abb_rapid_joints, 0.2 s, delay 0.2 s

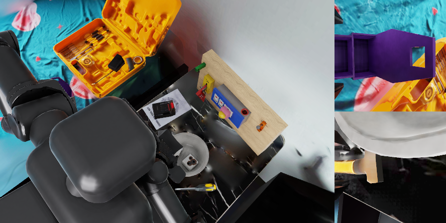R joints -14 -11 75 -121 -138 -74 -68, 205 122 20, -7 49 -87, -99 -14 0, 42. L joints 27 95 -83 -133 98 -79 46, 77 514 20, 35 54 -76, 83 -55 -1, 85. Camera 33 -205 1086, 30 34 -89, 75 -66 0
T_ROB_R: MoveAbsJ [-14.0,-10.7,74.7,-120.6,-138.3,-73.9,-67.7], vmax, fine, tool0;
T_ROB_R: g_MoveTo 42.2;
T_ROB_L: MoveAbsJ [27.1,94.7,-82.7,-133.4,98.2,-79.3,45.8], vmax, fine, tool0;
T_ROB_L: g_MoveTo 85.3;

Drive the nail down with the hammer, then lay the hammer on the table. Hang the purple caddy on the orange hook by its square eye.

T_ROB_R: MoveAbsJ [-13.9,-10.6,74.6,-120.6,-138.2,-73.7,-67.8], vmax, fine, tool0;
T_ROB_R: g_MoveTo 37.6;
T_ROB_L: MoveAbsJ [26.8,94.4,-82.4,-133.1,98.4,-78.9,45.8], vmax, fine, tool0;
T_ROB_L: g_MoveTo 82.2;
